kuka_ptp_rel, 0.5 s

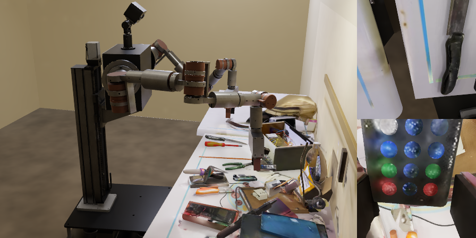R joints 5 48 -12 -64 94 81 31, 690 -433 143, 6 -5 -100, 5 -100 5, 44. L joints -135 -90 130 -95 -36 126 -50, 594 194 142, -1 -1 -100, -29 -96 1, 72. Torso joints 465. Base. Camera 530 -1906 869, -10 93 -34, 99 11 0

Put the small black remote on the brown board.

R: PTP_REL {A1 10.06, A2 -4.74, A3 -24.95, A4 -3.01, A5 16.12, A6 -12.50, A7 -25.69}
R: GRIP(0.0)
L: GRIP(72.0)
SET_base({forward 0.0, left 0.0, turn_left 0.04})
